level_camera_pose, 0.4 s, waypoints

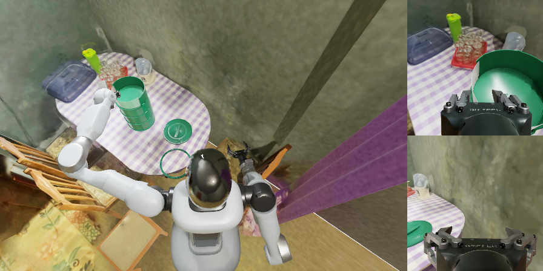R 212 1244 618, -21 27 94, 98 3 21, 102. L -549 1069 860, -22 71 67, 95 0 32, 43. Camera 1470, 1 88 47, 100 -1 0
R553811405479527594598503521102 L363767465478571567595500532043

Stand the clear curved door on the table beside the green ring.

L362767464478571567595500532044
